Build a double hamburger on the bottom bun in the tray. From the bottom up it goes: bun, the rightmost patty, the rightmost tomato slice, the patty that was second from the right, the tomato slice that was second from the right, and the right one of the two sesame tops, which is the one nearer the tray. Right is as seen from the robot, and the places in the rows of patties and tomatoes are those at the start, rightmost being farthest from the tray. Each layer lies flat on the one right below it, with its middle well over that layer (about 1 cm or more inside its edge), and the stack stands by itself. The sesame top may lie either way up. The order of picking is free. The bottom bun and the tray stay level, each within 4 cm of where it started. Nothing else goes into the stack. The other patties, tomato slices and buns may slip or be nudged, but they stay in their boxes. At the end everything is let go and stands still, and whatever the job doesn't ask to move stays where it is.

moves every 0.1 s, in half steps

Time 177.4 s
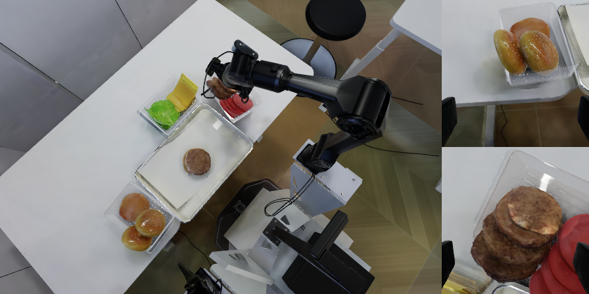C576 R504657346488589543583533455099 L466649197438560551567507574100

R510530505494530484500
R508530503495530483500
R511530503497530481500
R510524502497520484500
R508518500498510489500
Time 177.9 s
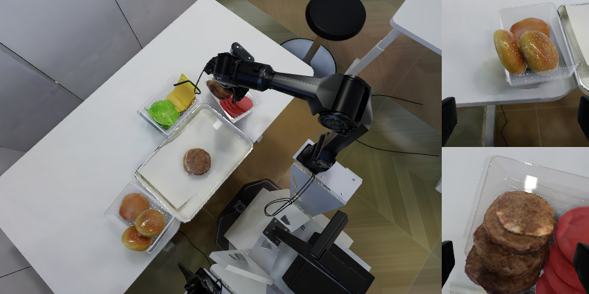C576 R504660347501591542576527440099 L466649197438560551567507574100

R507514499498502491500
R507514499499500493500
R507514499499500493500
R507514499499500493500
R507512499499500493500
R504508499
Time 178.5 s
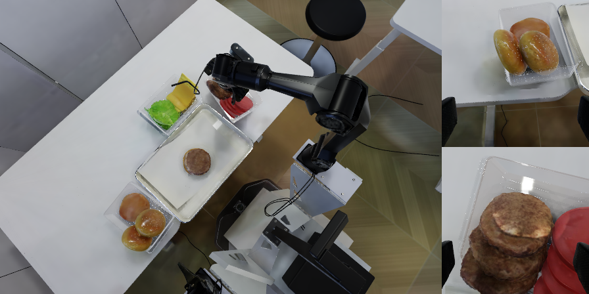C576 R504661347503591542576525440099 L466649197438560551567507574100

R503506500
hold
hold
hold
R502520509
R502536514499502501500
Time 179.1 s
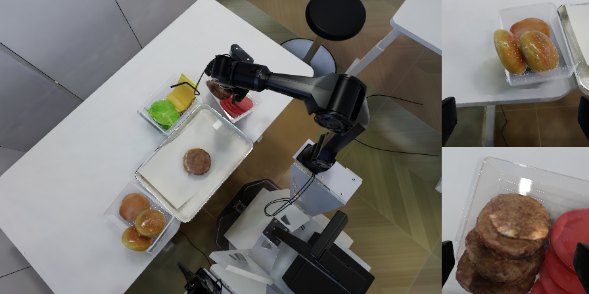C576 R505663347505591541576523440099 L466649197438560551567507574100

R500544518
R500542518498502504500
R502534517
R501528516
R501524513
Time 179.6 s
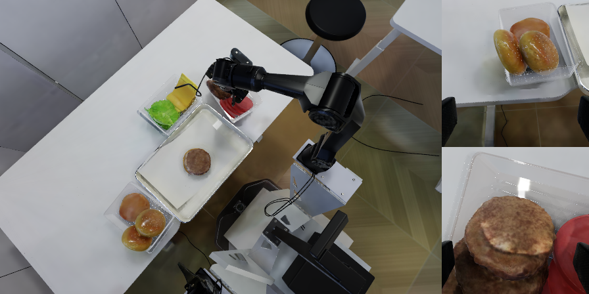C576 R505670349505591540576523439099 L466649197438560551567507574100

R501522513
R502520511
R502520511
R502518511
R502514509
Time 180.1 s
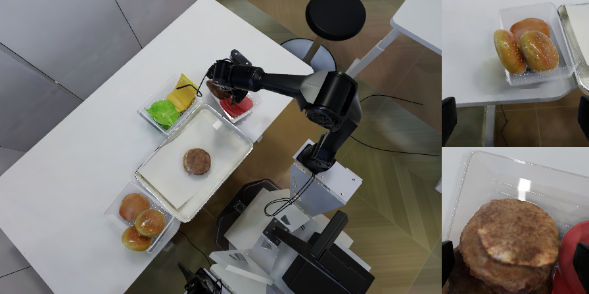C576 R505673351505591540576523439099 L466649197438560551567507574100

R503508506
R501506504
R501504504
R501504504
R501504504
R503504503
hold
